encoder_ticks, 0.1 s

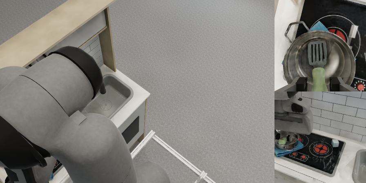R joints -16 15 24 -159 -24 170 61, 348 92 120, -4 3 -100, 25 -97 -4, 30. Camera -82 38 1052, 34 -39 -86, -76 -65 0
1864,2215,2317,235,1772,3980,2742,30

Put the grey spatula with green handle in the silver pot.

1864,2215,2317,235,1772,3980,2742,34
